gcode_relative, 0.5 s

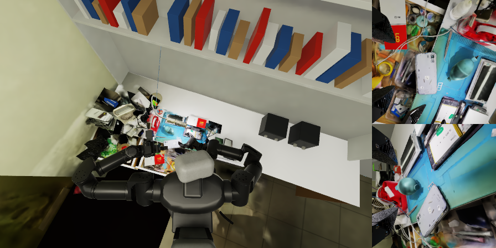R 376 73 108, 47 60 -65, -79 62 0, 76. L 272 228 183, 22 -19 -96, 8 -97 21, 76. Camera 53 19 1369, 33 1 -94, 1 -100 -1

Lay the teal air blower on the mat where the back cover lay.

T1 G91 G1 X-0.3 Y-0.4 Z0.4 A0.0 B0.0 C0.0 S75.9
T2 G91 G1 X0.0 Y0.0 Z0.0 A0.0 B0.0 C0.0 S76.3
